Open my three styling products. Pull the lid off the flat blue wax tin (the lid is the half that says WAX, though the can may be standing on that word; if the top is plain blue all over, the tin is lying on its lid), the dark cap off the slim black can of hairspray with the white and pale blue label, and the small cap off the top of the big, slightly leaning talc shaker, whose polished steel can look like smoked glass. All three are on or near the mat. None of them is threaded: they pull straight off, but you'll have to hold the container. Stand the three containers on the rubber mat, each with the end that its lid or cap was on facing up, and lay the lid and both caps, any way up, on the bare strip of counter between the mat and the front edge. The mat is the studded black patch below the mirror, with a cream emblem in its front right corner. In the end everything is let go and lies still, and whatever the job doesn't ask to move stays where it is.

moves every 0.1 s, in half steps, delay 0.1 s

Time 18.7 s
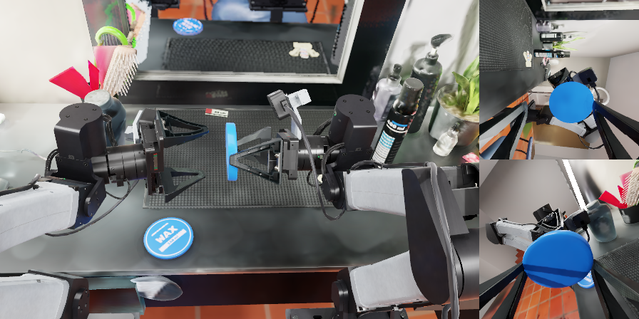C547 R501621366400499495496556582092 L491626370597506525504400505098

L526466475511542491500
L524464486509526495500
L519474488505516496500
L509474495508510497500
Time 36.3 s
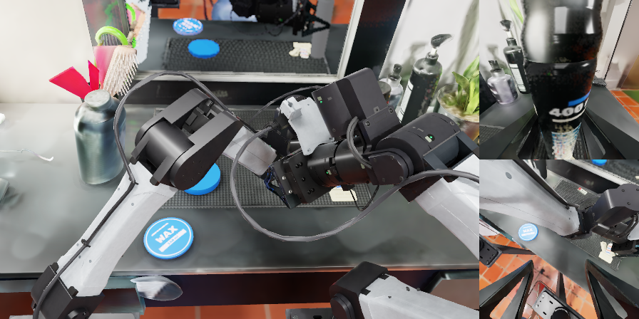C547 R524621359460575553580500560076 L571646405598506517517497401051

R563438580503554500500 L370422445511516491490
R576430590503566500500 L391424443511514491490
R580432589503568500500 L421448458511510491490
R579442581500566500500 L442476472511506491490
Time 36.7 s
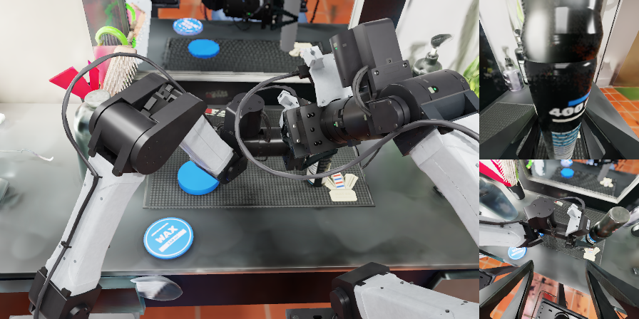C547 R532609373474572564593500537075 L550643399599505512512496401051

R565476573500554500500 L464490483509504495490
R552504573500544500500 L476496489506504498490
R536534566500528500500 L482490494505504496490
R524552560497518500500 L483488498505502496490
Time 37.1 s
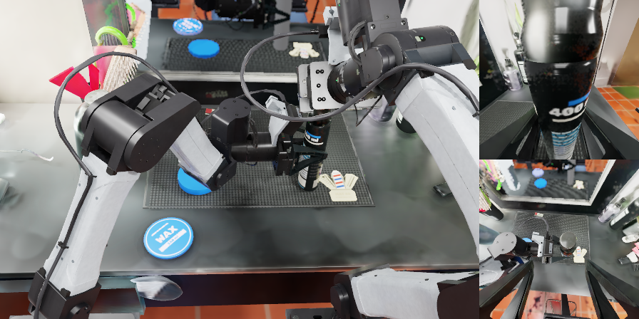C547 R539605387490571569599501514075 L546643396599503510510498401051

R519566544493512498500 L483492498
R515574532489508496500 L484494500
R514562522490506497500 L484494500
R516550513492506496500 L484494500
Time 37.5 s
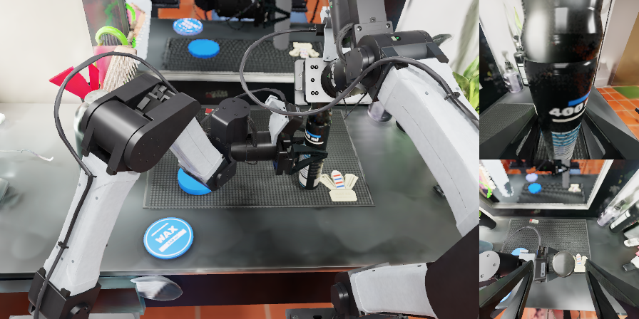C547 R539610396492570571600501510075 L546643396600502510510499400051

R514540504493504498500 L487492500
R513534497493504498500 L492490499
R513530494492504499500 L496486498
R513526494493504498500 L499486498
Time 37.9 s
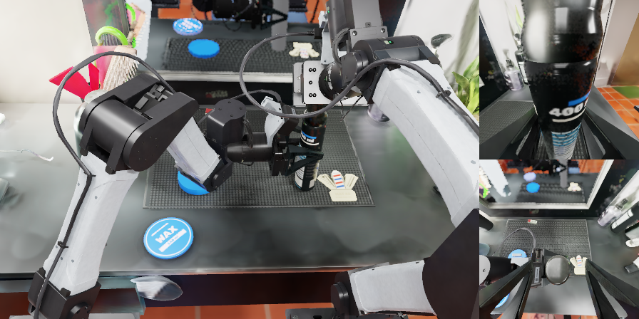C547 R540613398493570571600501509075 L545644396599502510510499400051

R512526496493504498500 L500486500
R511526494493504498500 L500486500
R509520495493502498500 L500486500
R508512497 L500486500
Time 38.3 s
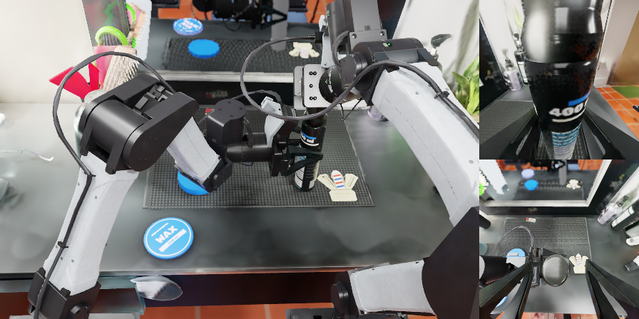C547 R540615398494571570600501508075 L544644396600502509509499400051

R506508498 L500486500
R500506497 L500488500
R500504497 L500492500
hold
